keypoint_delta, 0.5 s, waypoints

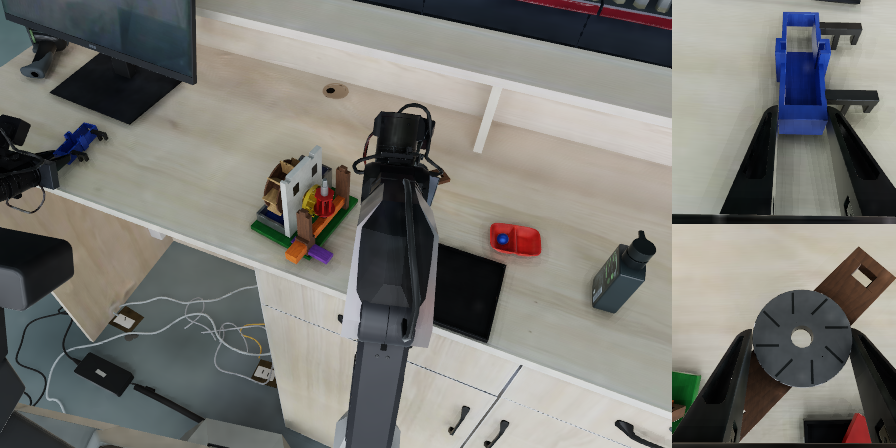R 137 630 605, 30 67 68, 92 0 -40, 56. L -523 682 714, 28 35 89, 95 0 -30, 29. Camera 704, 1 78 63, 100 -2 0

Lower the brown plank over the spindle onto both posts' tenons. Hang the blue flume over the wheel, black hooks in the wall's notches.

R437414437431495489421495551 L500500500488500504511500496
